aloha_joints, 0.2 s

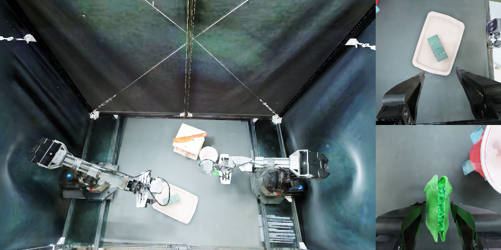R joints -11 -10 43 1 52 -9, 46 -199 83, 1 7 -100, 100 -4 0, 32. L joints -17 -19 39 8 41 -22, -80 138 174, -8 -51 -86, -100 3 7, 55. Camera -222 11 1227, 44 -2 -90, 2 -100 3
[-0.296, -0.336, 0.672, 0.142, 0.710, -0.386, 0.87, -0.195, -0.166, 0.744, 0.026, 0.903, -0.153, 0.51]

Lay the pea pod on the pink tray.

[-0.288, -0.572, 0.868, 0.089, 0.618, -0.158, 0.88, -0.026, -0.046, 0.541, 0.041, 0.991, -0.249, 0.31]
